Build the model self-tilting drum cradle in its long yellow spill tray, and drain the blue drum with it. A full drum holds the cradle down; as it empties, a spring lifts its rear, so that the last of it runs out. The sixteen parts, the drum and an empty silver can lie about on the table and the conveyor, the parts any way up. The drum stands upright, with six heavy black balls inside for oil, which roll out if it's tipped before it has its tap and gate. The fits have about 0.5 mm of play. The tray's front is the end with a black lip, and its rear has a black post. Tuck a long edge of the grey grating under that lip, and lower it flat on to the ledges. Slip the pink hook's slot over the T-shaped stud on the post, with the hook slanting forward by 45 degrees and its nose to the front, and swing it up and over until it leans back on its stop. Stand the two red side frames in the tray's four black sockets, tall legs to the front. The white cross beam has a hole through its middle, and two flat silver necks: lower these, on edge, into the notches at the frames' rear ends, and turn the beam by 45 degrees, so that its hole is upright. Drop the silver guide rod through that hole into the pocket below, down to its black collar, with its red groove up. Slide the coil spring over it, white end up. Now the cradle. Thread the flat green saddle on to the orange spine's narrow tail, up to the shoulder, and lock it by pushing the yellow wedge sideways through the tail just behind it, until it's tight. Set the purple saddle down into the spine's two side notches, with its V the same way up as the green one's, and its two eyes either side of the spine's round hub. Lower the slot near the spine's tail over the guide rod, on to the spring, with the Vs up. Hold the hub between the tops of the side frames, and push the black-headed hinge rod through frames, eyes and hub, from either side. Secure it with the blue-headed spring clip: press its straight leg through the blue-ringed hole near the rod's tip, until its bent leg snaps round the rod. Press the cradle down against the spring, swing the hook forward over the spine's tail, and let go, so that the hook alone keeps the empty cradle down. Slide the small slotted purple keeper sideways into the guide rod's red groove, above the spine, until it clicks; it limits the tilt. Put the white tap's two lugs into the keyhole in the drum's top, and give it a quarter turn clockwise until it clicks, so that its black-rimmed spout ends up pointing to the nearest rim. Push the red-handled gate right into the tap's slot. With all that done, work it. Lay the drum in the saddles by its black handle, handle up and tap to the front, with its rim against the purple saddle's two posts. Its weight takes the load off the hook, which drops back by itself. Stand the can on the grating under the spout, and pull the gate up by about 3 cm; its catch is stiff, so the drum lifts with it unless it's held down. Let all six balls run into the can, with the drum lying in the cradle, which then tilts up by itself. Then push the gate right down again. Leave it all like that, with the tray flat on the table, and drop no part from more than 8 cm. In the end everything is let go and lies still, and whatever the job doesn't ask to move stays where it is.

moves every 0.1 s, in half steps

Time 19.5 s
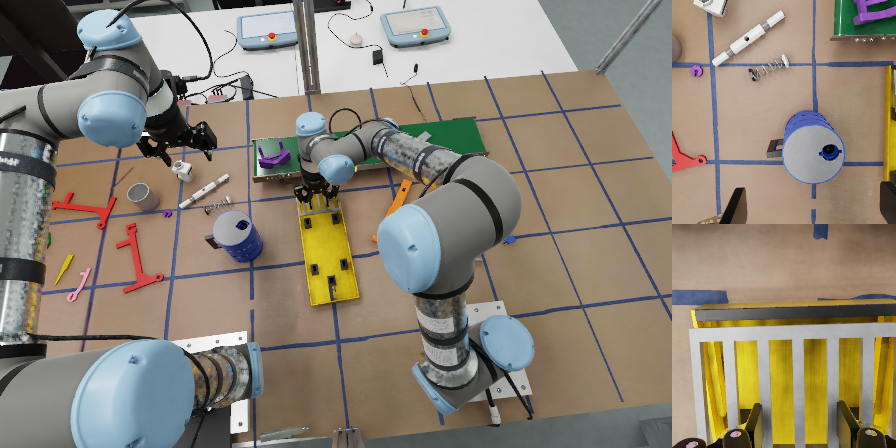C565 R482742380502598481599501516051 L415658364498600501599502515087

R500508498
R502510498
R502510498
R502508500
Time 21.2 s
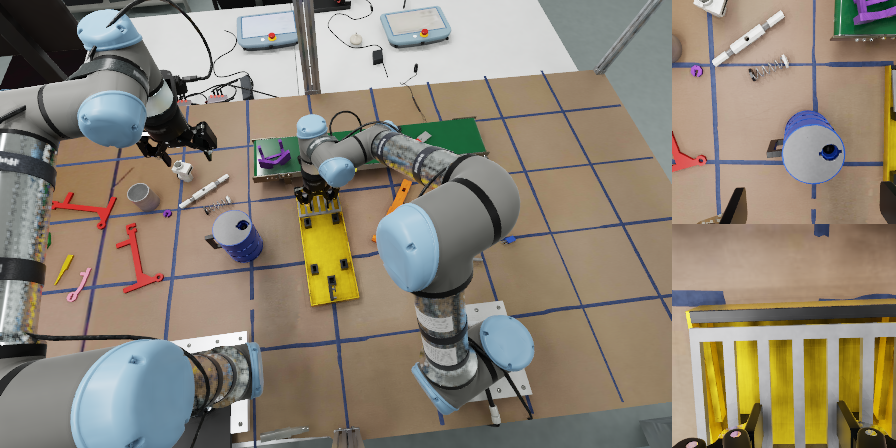C565 R482744380502598482599501515051 L415658364498600501599502515087

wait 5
R500502500
R500504500
R500504500
hold
hold
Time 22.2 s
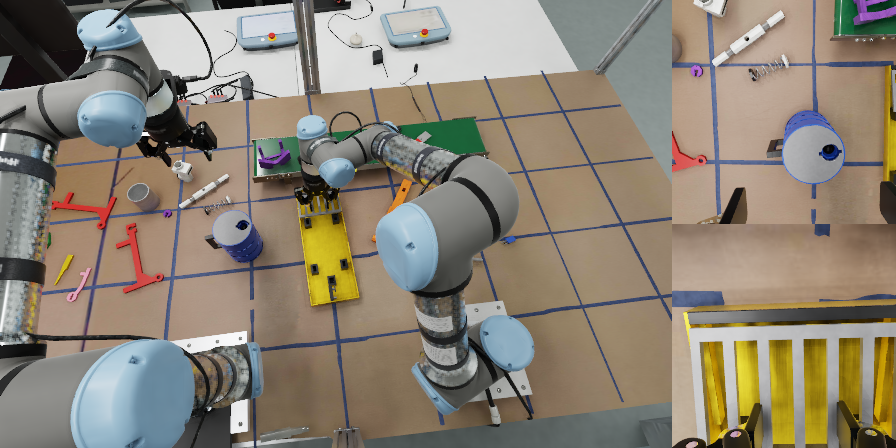C565 R482744380502598482599501515051 L415658364498600501599502515087

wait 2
R500506500
R500510500
R500512500
R500510504
R499508506502498500490
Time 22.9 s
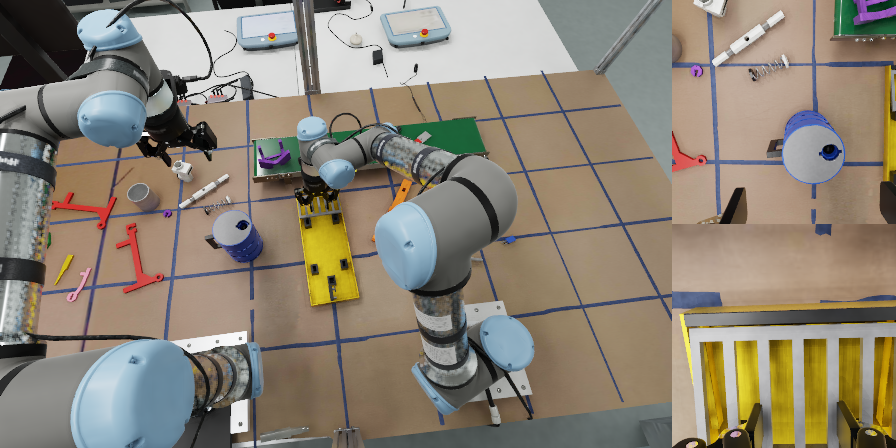C565 R482746380502598482599501515050 L415658364498600501599502515087

R499504510
R499502508
R499502510504500500490
R499504510506500501490
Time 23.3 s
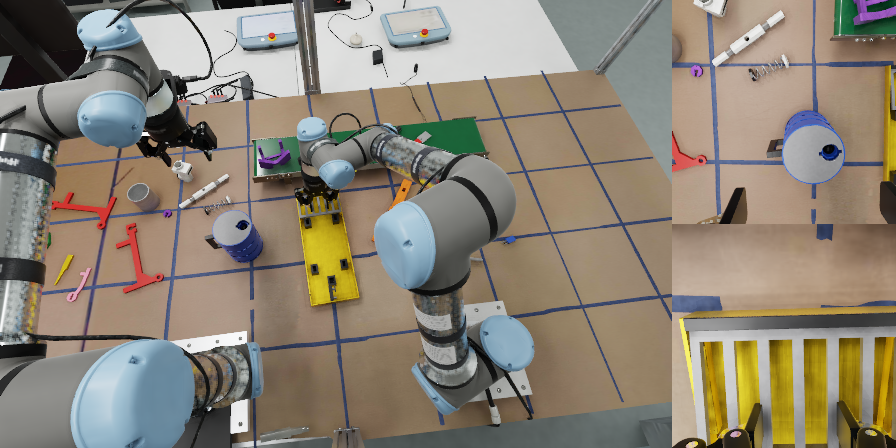C565 R482746381502598483599501516051 L415658364498600501599502515087

R499504508506500501490
R499506506510500501490
R500506504510500501490
R500504502510500501490
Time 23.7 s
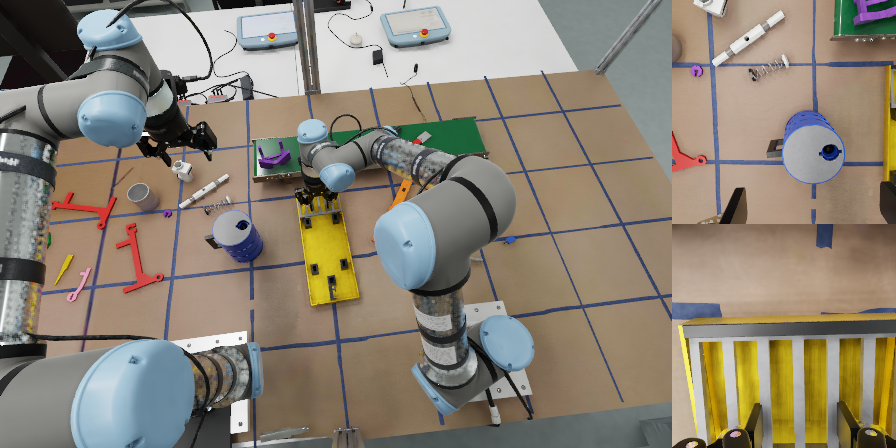C565 R482747382502599486599501516051 L415658364498600501599502515087

R500502502510500501490
R500502504510500501490
R500502504510500501490
R499502506510500501490
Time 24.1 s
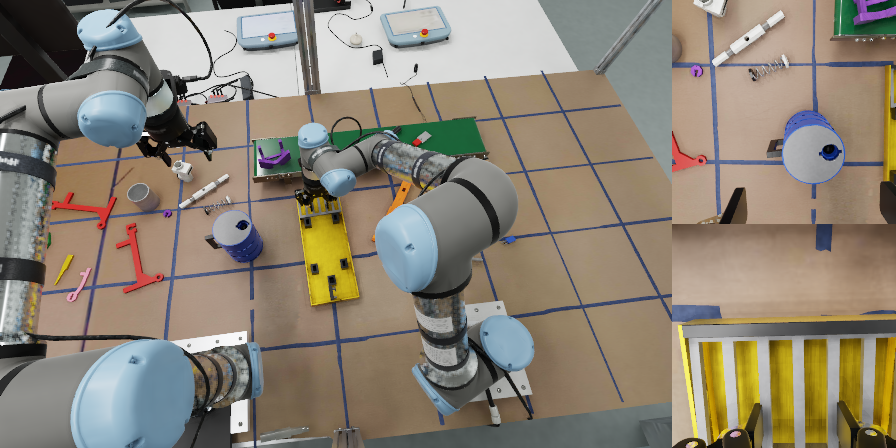C565 R482748382501599490599501516051 L415658364498600501599502515087

R500502504512500501490
R500502504514500502490
R500502502512500501490
R500502502514500502490
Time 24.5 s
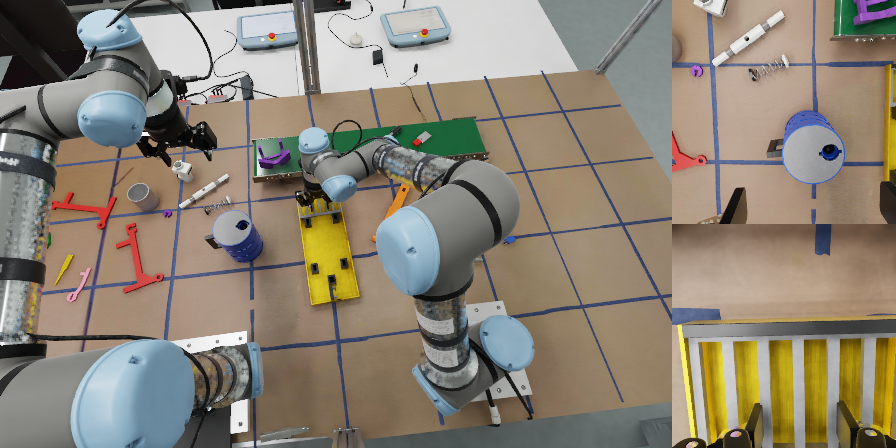C565 R482748382501600494599500516050 L415658364498600501599502515087

R500502502514500502490
R500502502512500501490
R500500502510500501490
R500500502506500501490
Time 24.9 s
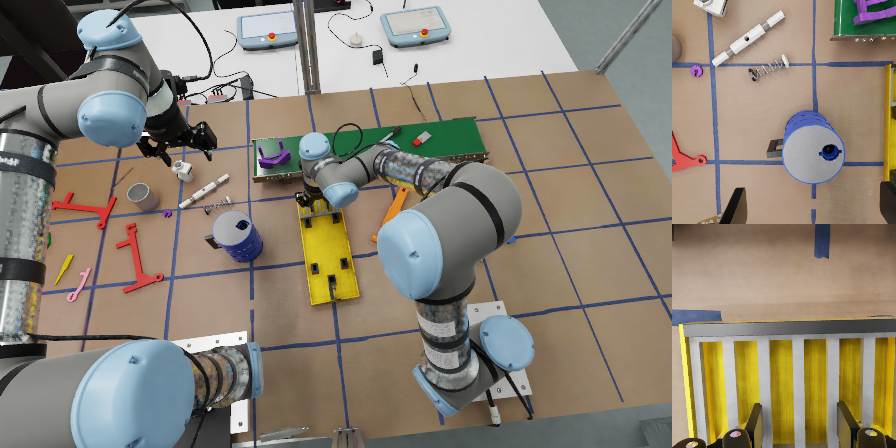C565 R482749382500600499599500516051 L415658364498600501599502515087

hold
hold
hold
hold
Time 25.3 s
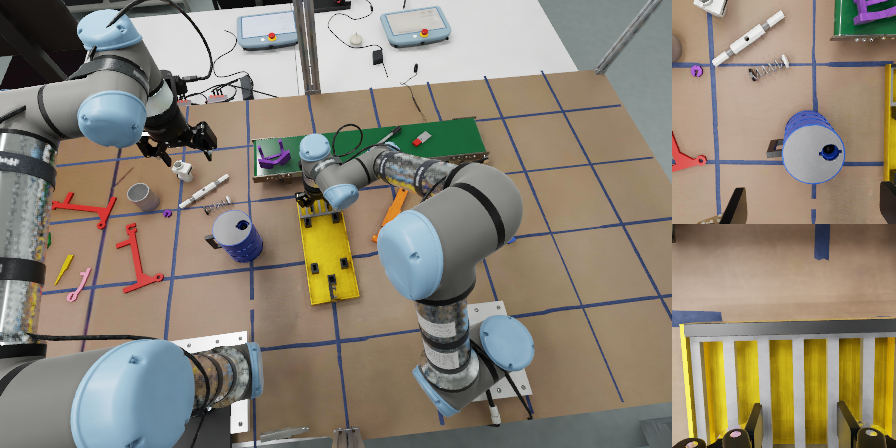C565 R482749383500600500599500516051 L415658364498600501599502515087

R500498500500502500514
R500498500500502500511
R500498500500502500511
R500498500500500500511
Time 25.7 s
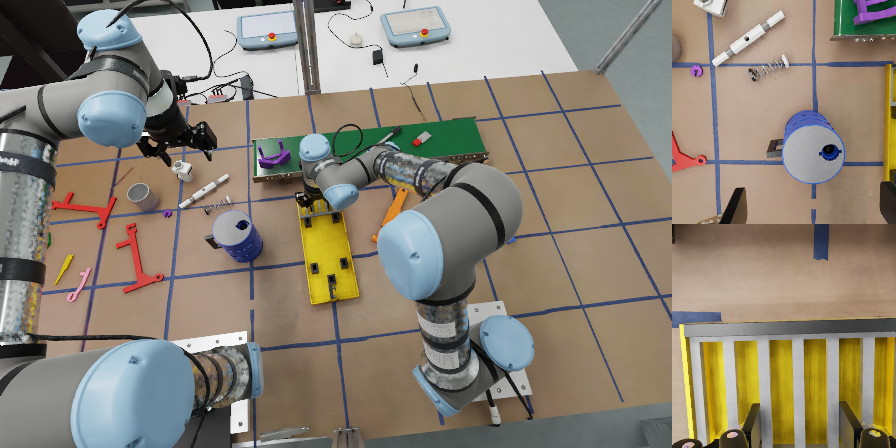C565 R482749383500600500599500516058 L415658364498600501599502515087

R500498500500500500508
R500498500
hold
R500498500
R498498500
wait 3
R500488500
R500476500
R500466500
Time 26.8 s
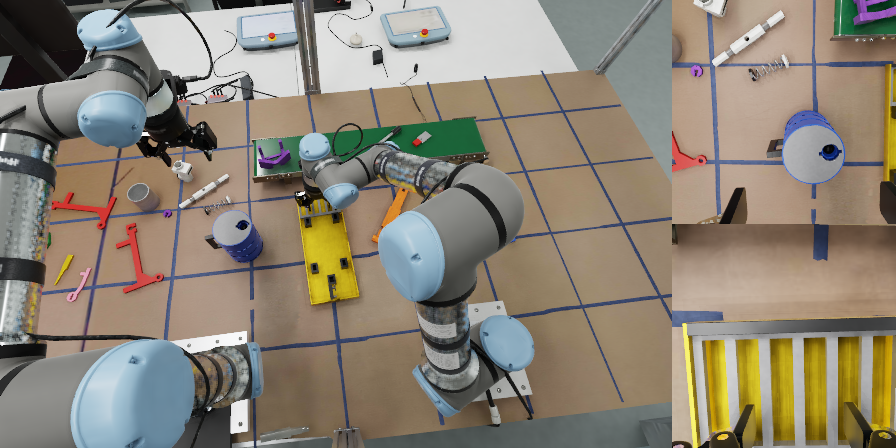C565 R482748382500600500599500516061 L415658364498600501599502515087

R502458500
R502466500
R502476500
R500486500
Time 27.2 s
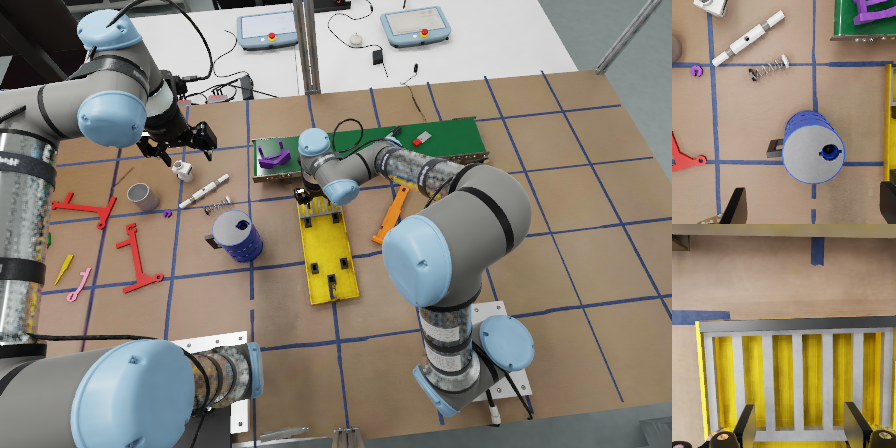C565 R482743382500600500599500516061 L415658364498600501599502515087

R500494500
hold
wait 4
L494504503
L474516511
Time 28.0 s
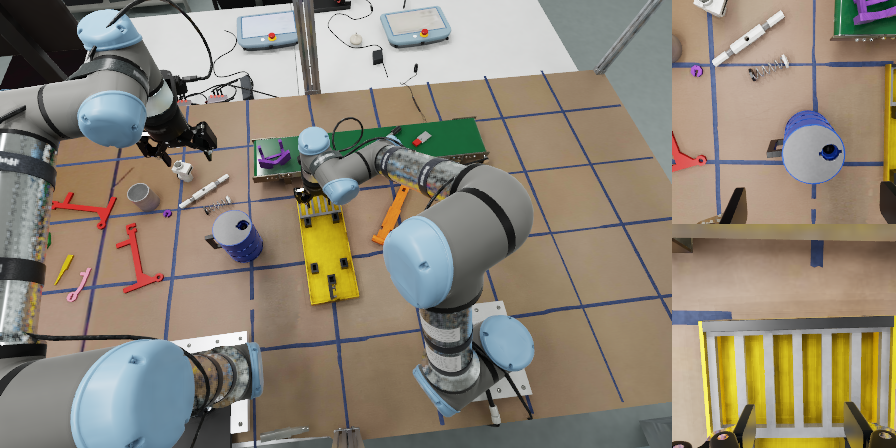C565 R482742383500600500599500516061 L415658364498600501599502515087

L443536523500504500500
L403562534500506500500
L362586541498508500500
L321610542498512498500
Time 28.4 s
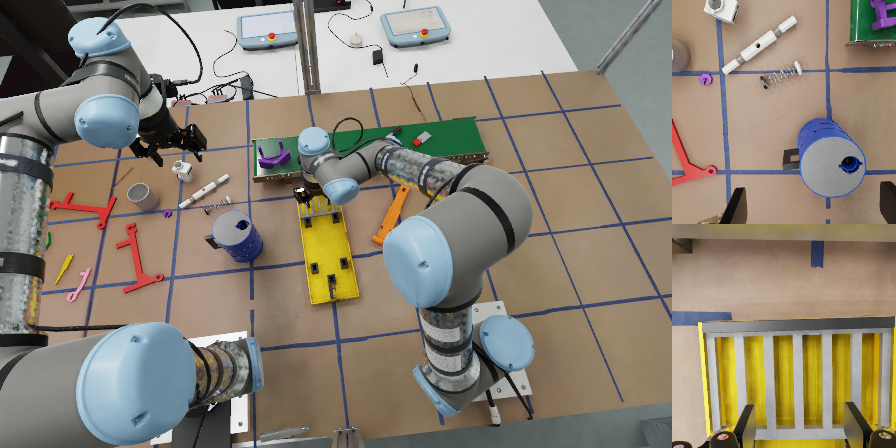C565 R482743383500600500599500516061 L408663367498600501599502513087

L282632535498514498500
L322608524498510498500
L299622509500512498500
L278636488500512498500
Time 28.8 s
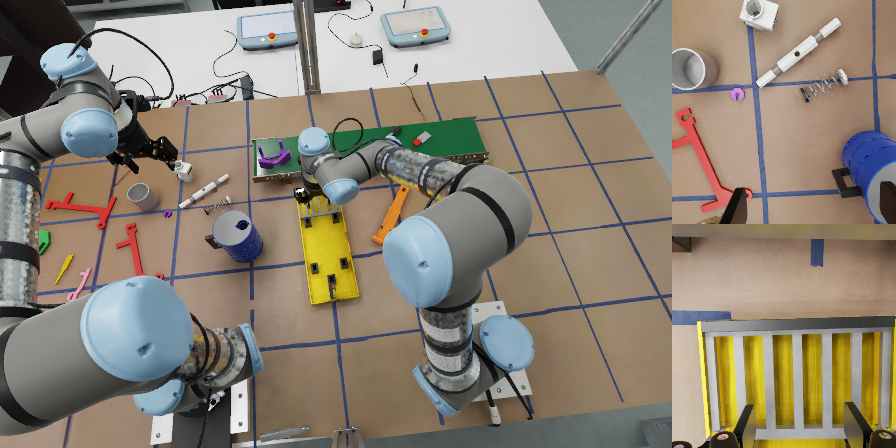C565 R482743382500600500599500516061 L381678372499600500600501507087

L318610485500510498500
L291628464500512498500
L274642440500514500500
L317616445500512500500
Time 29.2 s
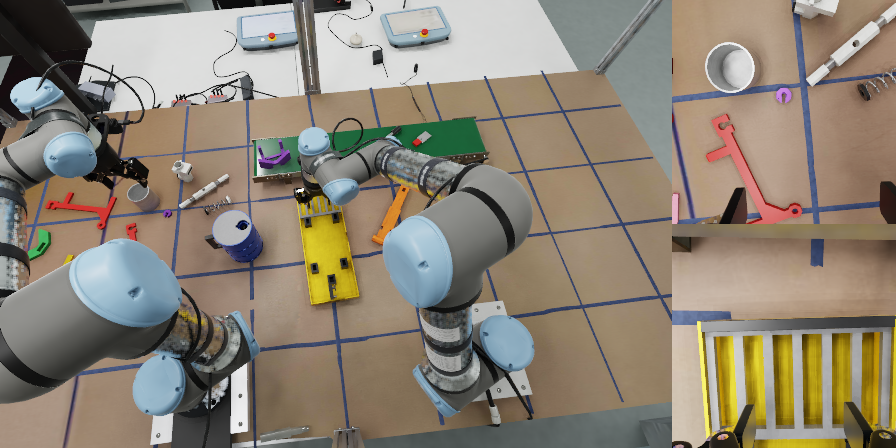C565 R482743382500600500599500516061 L356693368499600500600501502087

L299630418500512500500
L292640391500514500500
L334612407500510498500
L327622382500512498500
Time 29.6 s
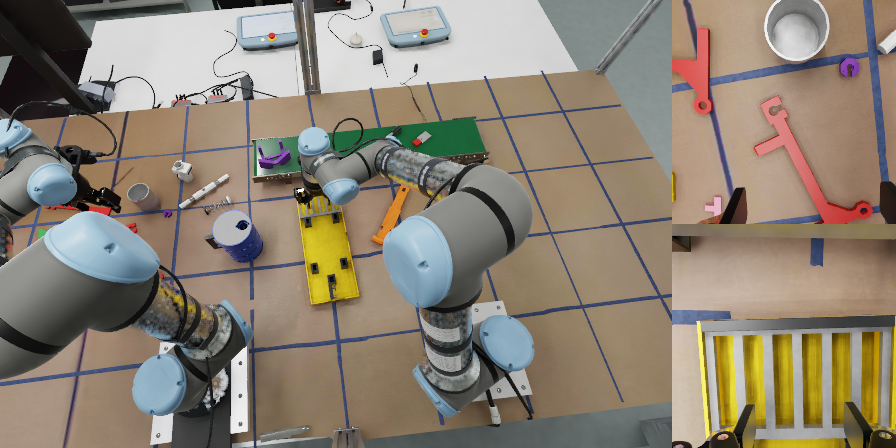C565 R482743382500600500599500516061 L335707360499600500600501498087

L332626362500514498500
L330634342500514500500
L371606371500512500500
L384602365500510500500
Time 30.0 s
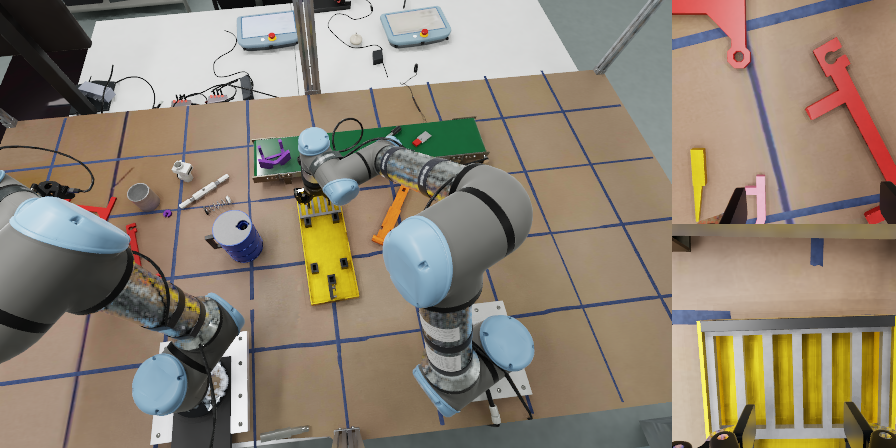C565 R482743382500600500599500516061 L315722344500600500600500492087

L402592367500510500500
L411586370500510500500
L428576382500508500500
L447558409500506500500
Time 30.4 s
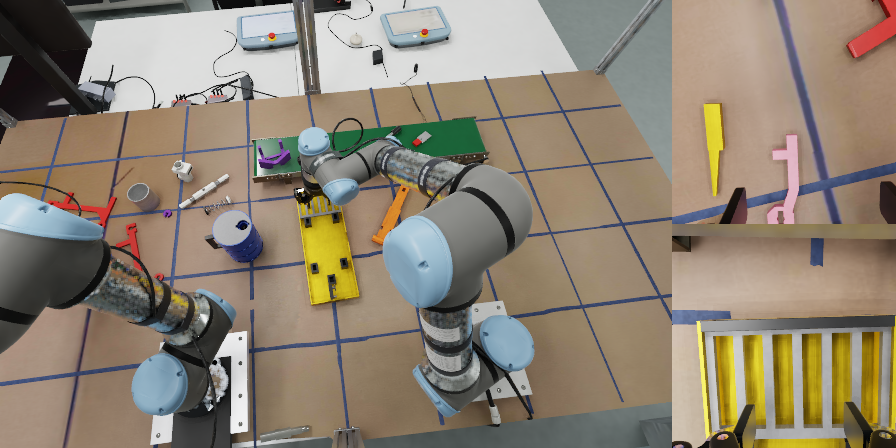C565 R482743382500600500599500516061 L302733327499600500599501488087

L467538439
L482524464
L492512481
L497508490
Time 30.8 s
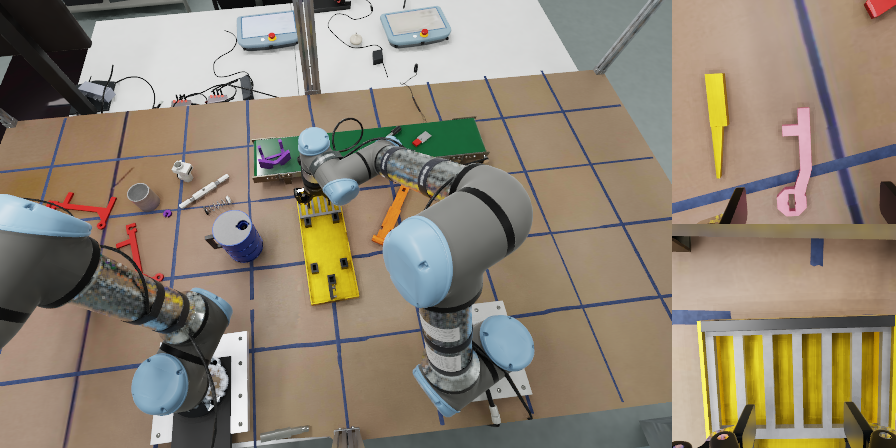C565 R482743382500600500599500516061 L299737321499600500599501487087

L499504496
hold
hold
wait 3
L502510502500500500460
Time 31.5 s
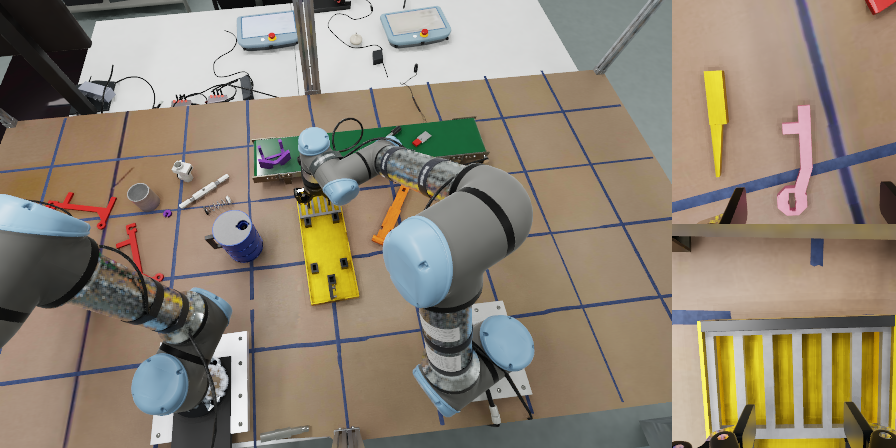C565 R482743382500600500599500516061 L299737321500600500599501487087

L501520504500500500460
L501528504500500500460
L501532506
L503534506500500500463
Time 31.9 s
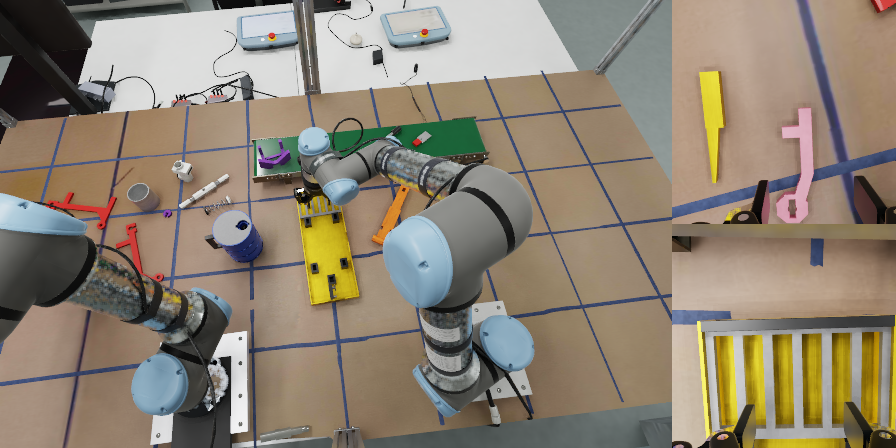C565 R482743382500600500599500516061 L299740321500600500599501487053

L503532506500500500479
L503530506500500500492
L501526506500500500491
L501524506
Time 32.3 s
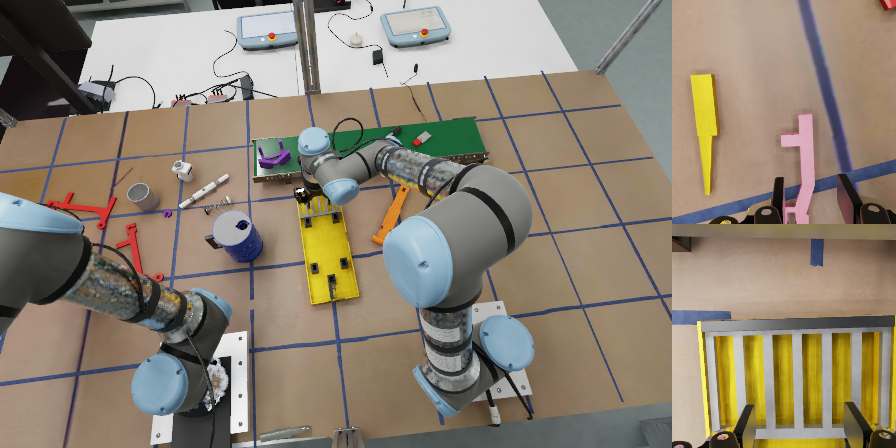C565 R482743382500600500599500516061 L299744322500600500599500487039

L501522504
L501518504
L502516502
L502514502
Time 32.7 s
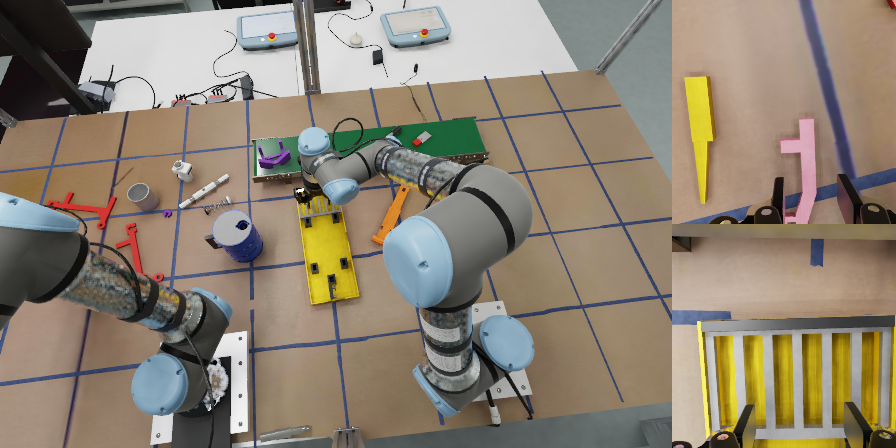C565 R482743382500600500599500516061 L299746322500600500599500487039

L502514502
L502512502
L502512502
L502510502
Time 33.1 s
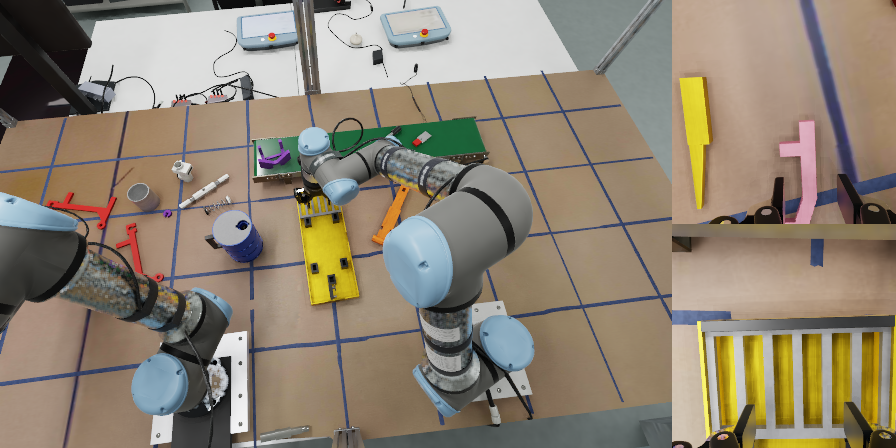C565 R482743382500600500599500516061 L299748322500600500599500487039

L500510502
L500508502
L500506502
L500506502
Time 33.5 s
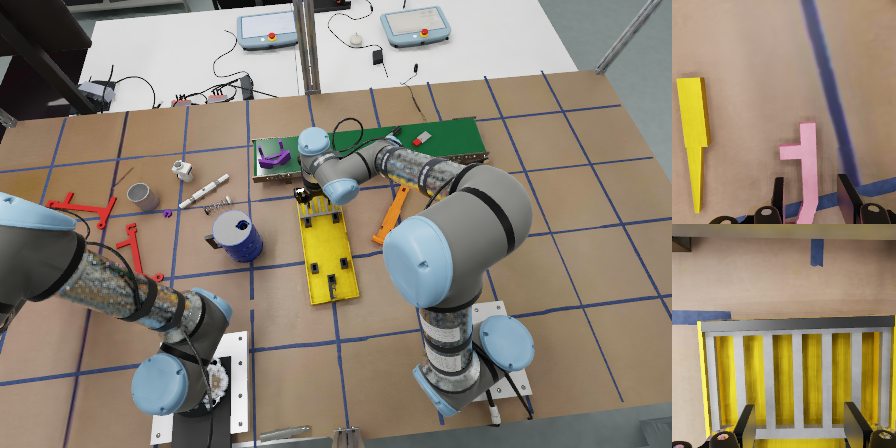C565 R482743382500600500599500516061 L299749322500600500599500487039

L502506502
L502508502
L502508500
L500508500
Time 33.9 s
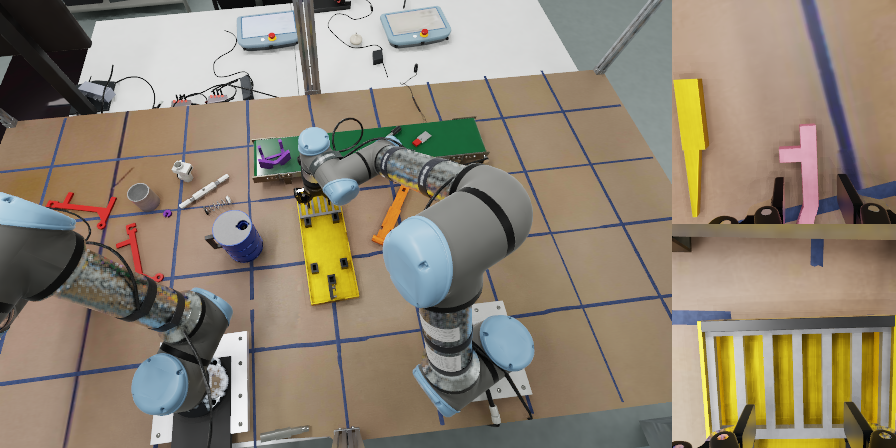C565 R482743382500600500599500516061 L299750322500600500599500487039

L500508500
L500508500
L500506500
L500504500
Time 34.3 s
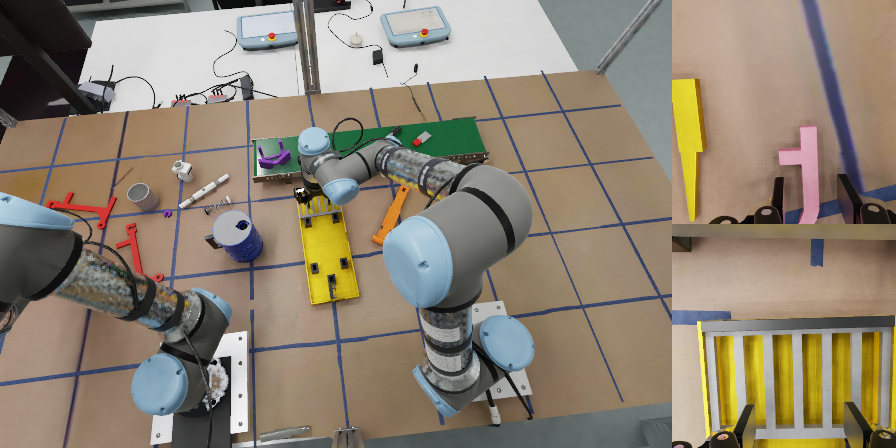C565 R482743382500600500599500516061 L299751322500600500599500487039

hold
hold
hold
hold
L500500500498498500461
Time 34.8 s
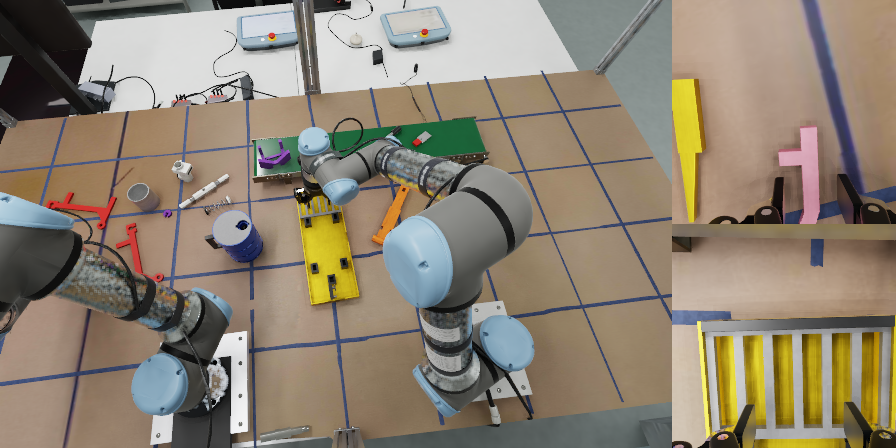C565 R482743382500600500599500516061 L299751322500600500599500487039

L500500500498498500461
L500500500498498500461
hold
L498498502500500500473
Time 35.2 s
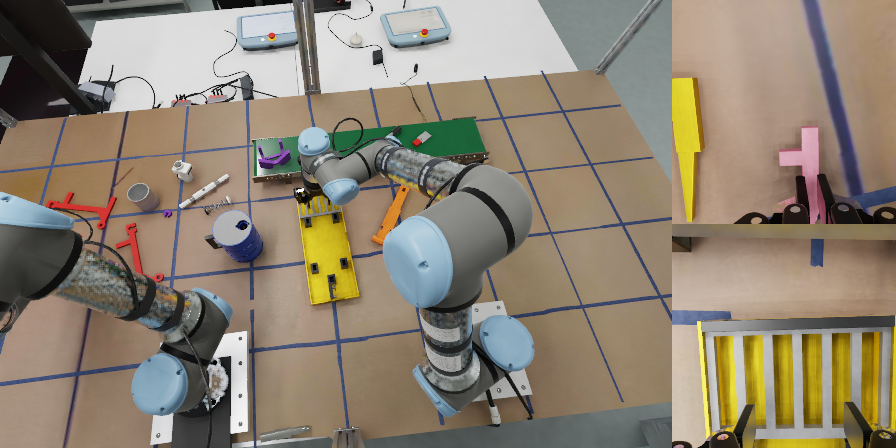C565 R482743382500600500599500516061 L300751322500600500599500488011

L500498502500500500489
L500498502500500500489
L500500500500500500489
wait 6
L500488500
L500476498
L502464498502502500490
L500454500
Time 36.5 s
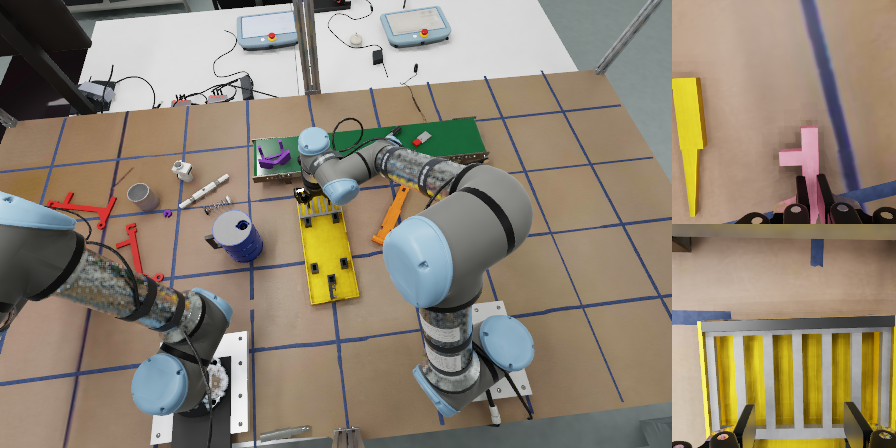C565 R482743382500600500599500516061 L300749322500600500599500487010

L498450500
L498458502
L498468502
L498480502
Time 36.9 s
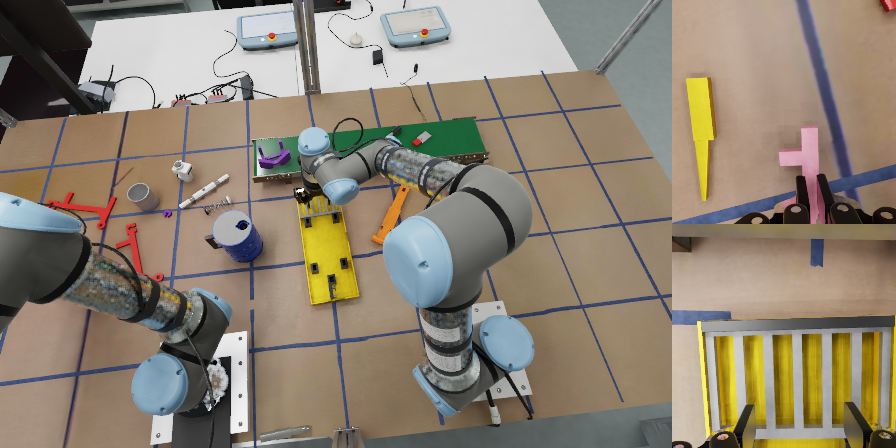C565 R482743382500600500599500516061 L300744322500600500599500487010

L498488502
L500492500
L500494500
L500496500
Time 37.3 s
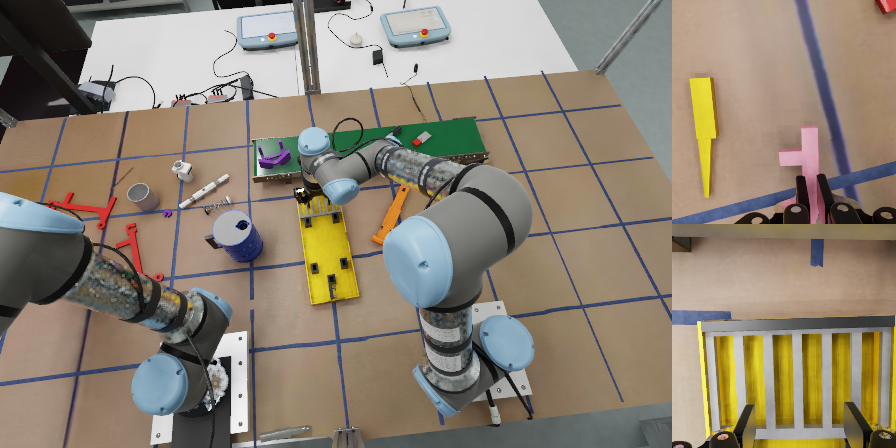C565 R482743382500600500599500516061 L300743322500600500599500487010

hold
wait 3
R502496500498498500500
R502486500494496501500
R504472500487492504500
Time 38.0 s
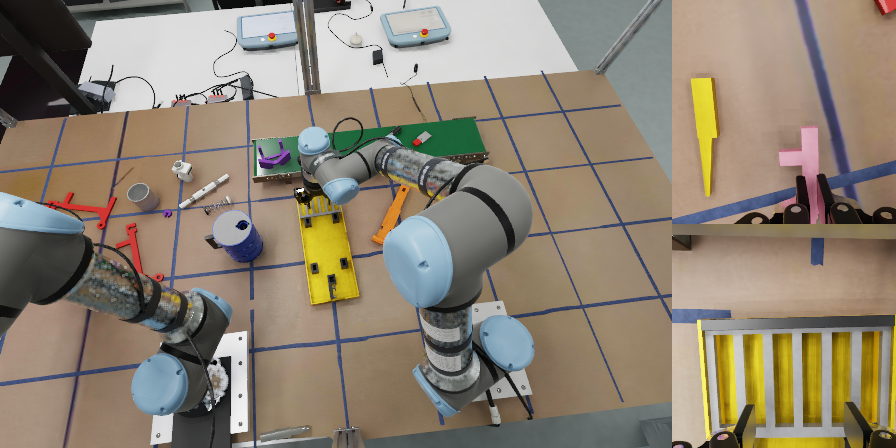C565 R482742382500600499599500516061 L300743322500600501599501487010

R504450499481488510500
R506426497472484515500
R509402493465482520500
R511376491461480525500
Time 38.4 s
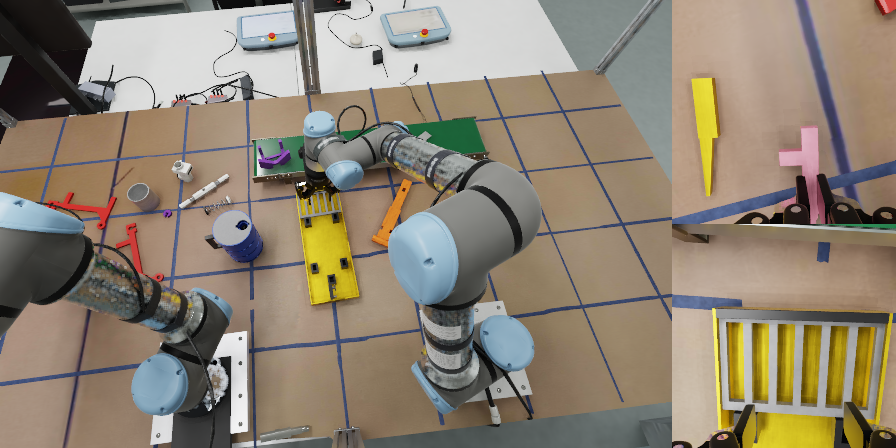C565 R483735382495599488597508522061 L300743322499600501599501487010

R514352486458480531500
R514328482457480537500
R517310478458482543500
R517294476460484547500
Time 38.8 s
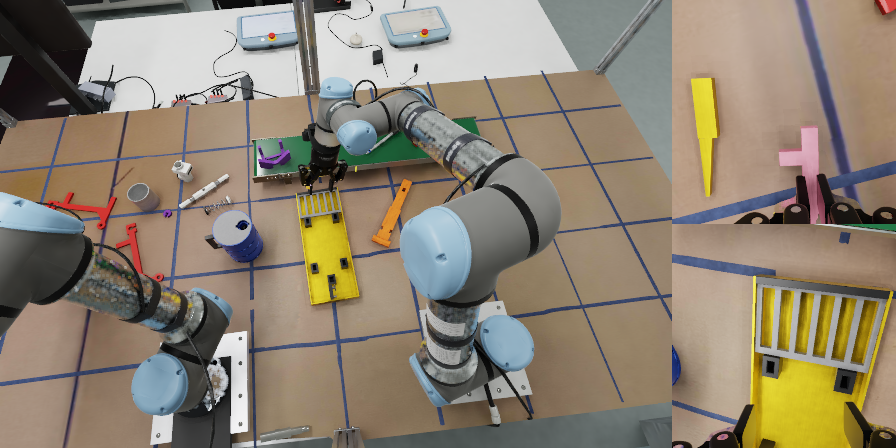C565 R485716380483594470593526527061 L300743322499600501599501487010

R515284474464488550500
R515282474468490550500
R513286475471494551500
R513300477476498547500
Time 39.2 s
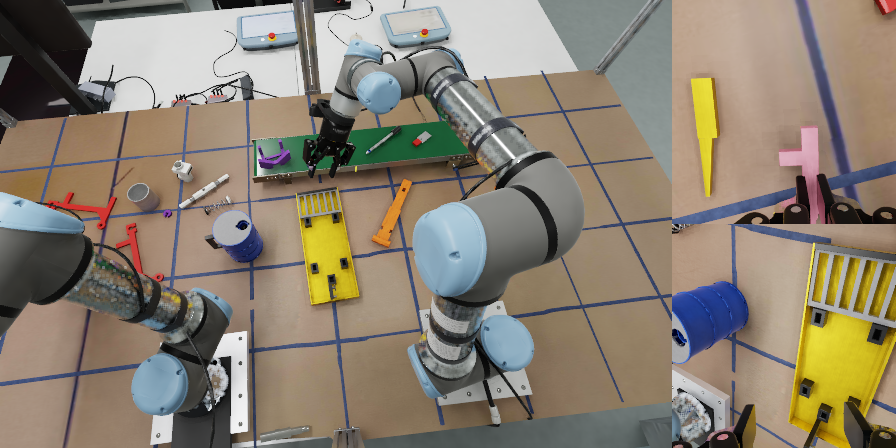C565 R486690377466583455584548526061 L300743322499600501599501487010

R510322481481500542500
R508352485486502534500
R505390489491502527500
R505428493494502517500
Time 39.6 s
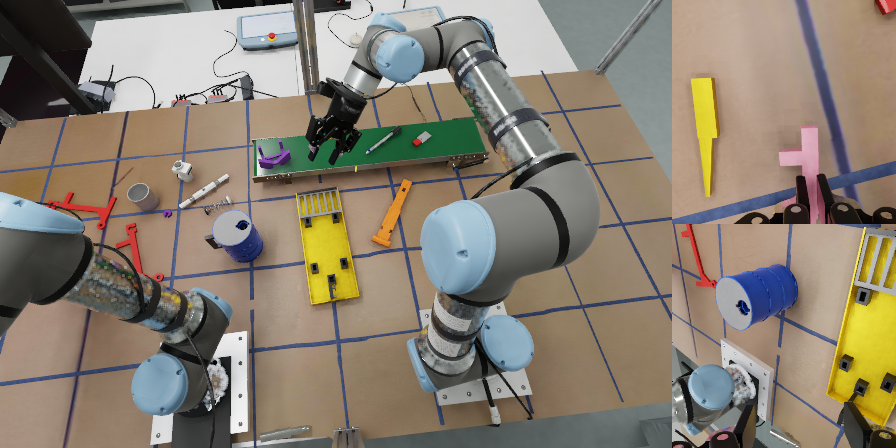C565 R487673375455574450576561522061 L300743322499600501599501487010

R502458496497502510500
R502478498
R500488500
R500494500
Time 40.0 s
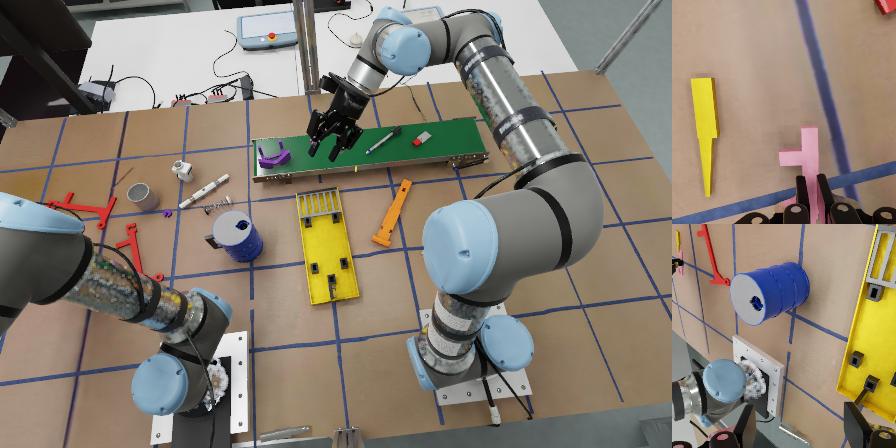C565 R488668374452571449574564520061 L300743322499600501599501487010

R500496500
hold
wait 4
L506498513502502500490
L528488548506508499490
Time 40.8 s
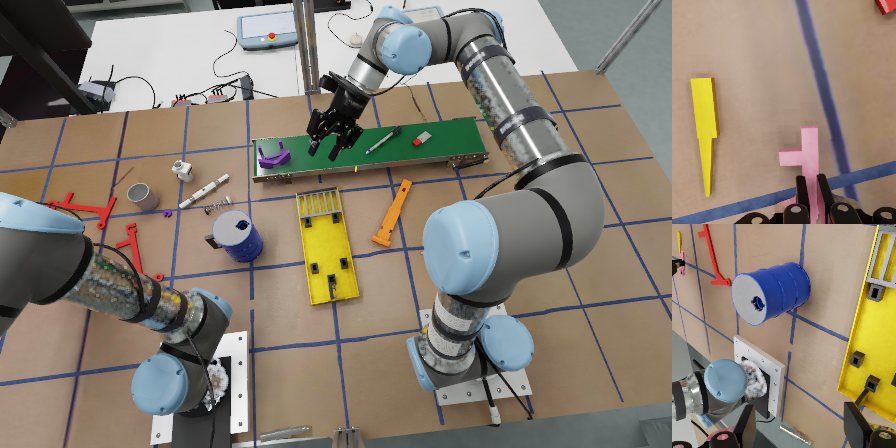C565 R488668374451571449574564520061 L300743322500600501599501486010

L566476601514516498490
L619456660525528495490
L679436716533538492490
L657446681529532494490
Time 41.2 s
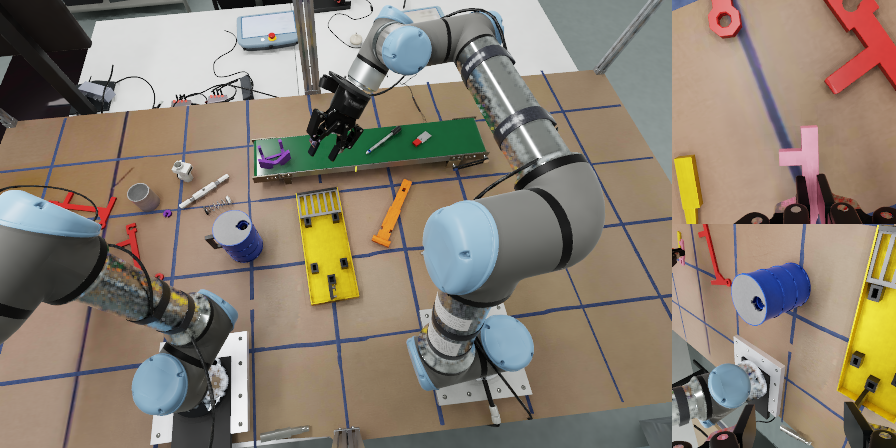C565 R488668374451571450574564520061 L311739339502600509597501477010

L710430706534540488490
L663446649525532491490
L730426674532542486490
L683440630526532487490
